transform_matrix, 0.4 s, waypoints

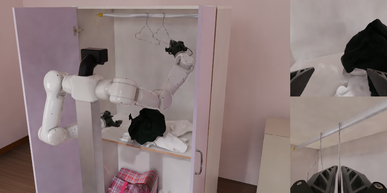R 681 -159 734, 60 62 50, 72 -69 -1, 6. L 478 156 202, 99 -11 -12, -13 -98 -17, 78. Camera -1102 -877 944, 85 44 -29, 46 -89 0
right matrix: -0.340 0.721 0.604 0.681 -0.368 -0.693 0.620 -0.159 0.865 -0.012 0.501 0.734; gripper: 0.006
left matrix: 0.096 -0.134 0.986 0.478 -0.184 -0.976 -0.115 0.156 0.978 -0.171 -0.118 0.202; gripper: 0.078

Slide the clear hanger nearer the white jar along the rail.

right matrix: -0.426 0.506 0.750 0.655 -0.262 -0.863 0.433 -0.231 0.866 -0.013 0.500 0.741; gripper: 0.000
